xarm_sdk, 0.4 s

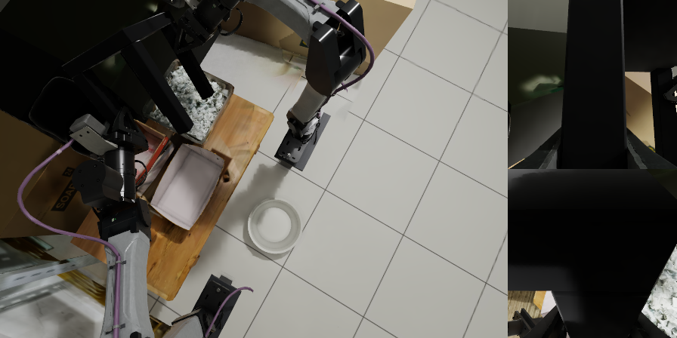R 347 -278 676, 46 69 -56, 24 -71 -67, 35. L 368 -58 700, 60 -79 -13, -69 -59 42, 30. Camera 5 -1 1260, 8 -16 -98, -88 -47 0
right.set_servo_cartesian([347.4, -277.7, 676.3, -130.1, -29.1, -11.4])
right.set_gripper_position(334)
left.set_servo_cartesian([367.7, -58.4, 699.9, 107.6, -63.7, 21.2])
left.set_gripper_position(289)

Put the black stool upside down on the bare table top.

right.set_servo_cartesian([345.1, -275.1, 671.8, -130.0, -27.5, -11.5])
right.set_gripper_position(762)
left.set_servo_cartesian([368.6, -57.9, 706.1, 105.7, -64.1, 23.6])
left.set_gripper_position(0)
